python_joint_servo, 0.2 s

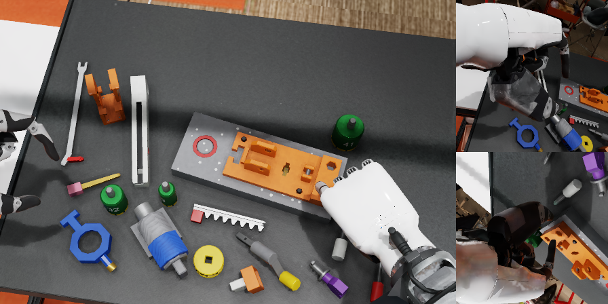R joints -55 -72 89 -5 -28 12 -17, 332 -139 74, 30 7 -95, 69 67 26, 35, tips 11 79 184, 0 129 183, -11 82 116, -28 85 117, -46 87 119. L joints -11 50 28 8 -9 -20 -68, 279 189 216, -2 -76 -65, -95 22 -23, 40, tips 6 -72 186, -4 -132 182, -16 -84 118, -33 -83 117, -51 -87 118. Camera 93 -33 765, 40 6 -91, 14 -99 0
right.servo_j([-0.962, -1.249, 1.552, -0.087, -0.486, 0.209, -0.297])
right.gripper.move(0.035)
right.move_thumb(0.011, 0.079, 0.184)
right.move_index(0.000, 0.129, 0.183)
right.move_middle(-0.011, 0.082, 0.116)
right.move_ring(-0.028, 0.085, 0.117)
right.move_little(-0.046, 0.087, 0.119)
left.servo_j([-0.190, 0.875, 0.481, 0.144, -0.156, -0.347, -1.185])
left.gripper.move(0.040)
left.move_thumb(0.006, -0.072, 0.186)
left.move_index(-0.004, -0.132, 0.182)
left.move_middle(-0.016, -0.084, 0.118)
left.move_ring(-0.033, -0.083, 0.117)
left.move_little(-0.051, -0.087, 0.118)

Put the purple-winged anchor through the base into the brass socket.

right.servo_j([-0.858, -1.287, 1.508, -0.194, -0.343, 0.321, -0.356])
right.gripper.move(0.032)
left.gripper.move(0.039)
